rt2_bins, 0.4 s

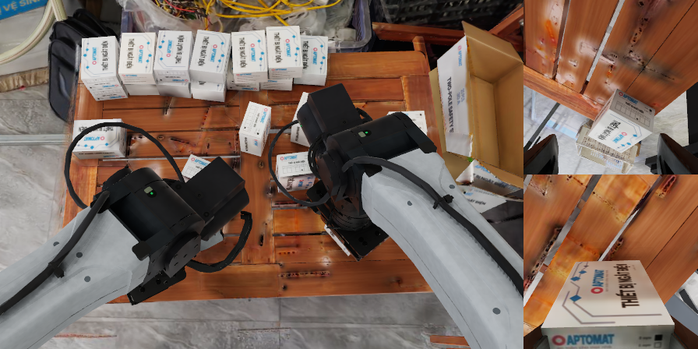R 254 -116 79, -1 -11 -99, -72 -69 8, 51. L 188 163 96, 9 41 -91, -82 -49 -30, 63. Camera 100 -15 703, 32 3 -95, 10 -99 0

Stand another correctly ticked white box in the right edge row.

0 135 110 132 130 127 163 231 143 97 134 99 91 165 89
